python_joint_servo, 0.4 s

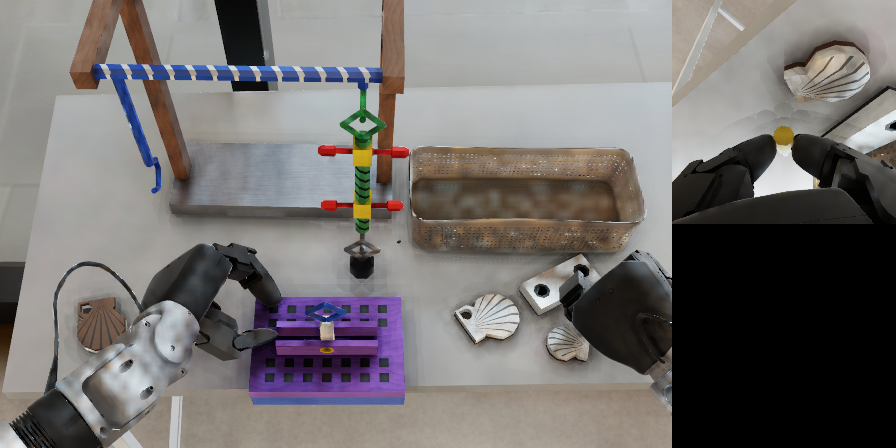R joints -34 -60 73 25 -53 15 -40, 355 -248 25, 47 -33 -82, 58 81 0, 10, tips -18 91 121, -16 109 113, -53 60 56. L joints -27 47 -44 -8 -20 40 15, 320 102 42, 3 -66 -75, 100 3 1, 26, tips 2 64 127, 2 98 131, 42 40 58. Camera -3 -1 702, 55 5 -83, 6 -100 -2
right.servo_j([-0.589, -1.047, 1.277, 0.429, -0.930, 0.260, -0.701])
right.gripper.move(0.010)
right.move_thumb(-0.018, 0.091, 0.121)
right.move_index(-0.016, 0.109, 0.113)
right.move_middle(-0.053, 0.060, 0.056)
left.servo_j([-0.463, 0.825, -0.765, -0.141, -0.353, 0.700, 0.268])
left.gripper.move(0.026)
left.move_thumb(0.002, 0.064, 0.127)
left.move_index(0.002, 0.098, 0.131)
left.move_middle(0.042, 0.040, 0.058)

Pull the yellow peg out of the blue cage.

right.servo_j([-0.577, -1.030, 1.283, 0.473, -0.932, 0.267, -0.713])
right.gripper.move(0.000)
left.servo_j([-0.461, 0.824, -0.768, -0.138, -0.354, 0.711, 0.269])
left.gripper.move(0.032)
left.move_thumb(0.002, 0.065, 0.127)
